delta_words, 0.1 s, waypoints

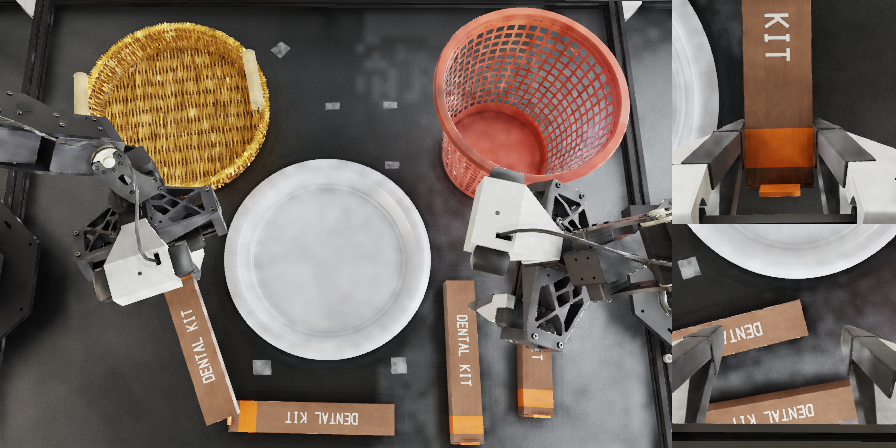R 158 646 137, -42 90 11, 24 0 97, 65. L -176 721 146, 15 92 -37, -94 1 -34, 35. Camera 803, 1 96 28, 100 -1 0

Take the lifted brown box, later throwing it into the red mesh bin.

R right 0 tipaway 0 L right 81 up 40 away 11 tipaway 3 ccw 21 tipright 3 close 35
